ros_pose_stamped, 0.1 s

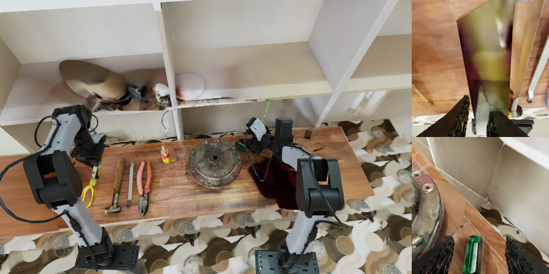R 457 -180 94, 53 68 -50, 82 -57 9, 52. L 298 394 108, -20 -1 -98, 1 -100 1, 19. Camera -128 -43 963, 55 2 -83, 4 -100 -1
right_pose: {position: {x: 0.4565, y: -0.1798, z: 0.0936}, orientation: {x: -0.758, y: -0.419, z: -0.461, w: 0.195}}
right_gripper: {position: 0.0523}
left_pose: {position: {x: 0.2982, y: 0.3942, z: 0.1080}, orientation: {x: 0.995, y: 0.004, z: -0.102, w: 0.003}}
left_gripper: {position: 0.0187}

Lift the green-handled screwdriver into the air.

right_pose: {position: {x: 0.4579, y: -0.1843, z: 0.0820}, orientation: {x: -0.765, y: -0.411, z: -0.449, w: 0.210}}
right_gripper: {position: 0.0536}
left_pose: {position: {x: 0.2860, y: 0.3978, z: 0.1012}, orientation: {x: 0.991, y: 0.001, z: -0.136, w: -0.003}}
left_gripper: {position: 0.0000}
